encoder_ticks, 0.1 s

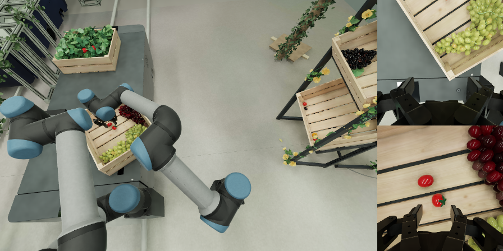R joints -135 -36 51 -105 -90 29, 475 429 78, -1 -1 -100, 29 -96 1, 46. L joints -162 -117 116 -88 -91 19, 243 466 319, -1 -2 -100, -2 -100 2, 85. Camera -117 -38 1027, 48 -3 -87, -10 -99 -2
517,1641,2634,856,1023,2378,46,201,720,3368,1042,1012,2263,85

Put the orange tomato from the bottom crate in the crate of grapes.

513,1609,2610,906,1023,2373,46,201,720,3368,1042,1012,2263,85
